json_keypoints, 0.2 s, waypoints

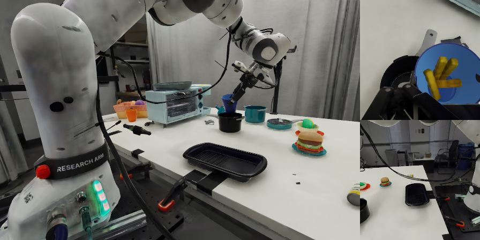R 704 50 139, -16 62 -77, 88 44 18, 75. Camera -84 -415 289, 66 70 -25, 72 -70 -6
{"arm": {"points": [723.6, -24.4, 231.0, 662.8, 28.8, 130.4, 746.1, 71.0, 147.0]}}

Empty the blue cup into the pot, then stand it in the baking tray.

{"arm": {"points": [703.7, -24.9, 236.0, 676.2, 41.1, 135.7, 718.9, 68.4, 157.1]}}
